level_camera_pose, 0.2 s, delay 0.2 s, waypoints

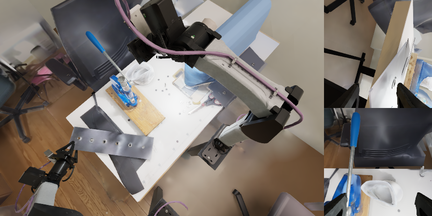R -80 413 369, -59 60 54, 68 1 74, 70. L -436 760 54, 13 46 88, 4 -89 46, 39. Camera 762, 0 95 31, 100 0 0
R480603342441560554568501574070 L391690263513546588504411546039

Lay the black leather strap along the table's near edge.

R480603342441560554568501573070 L391690263513545588504411545035
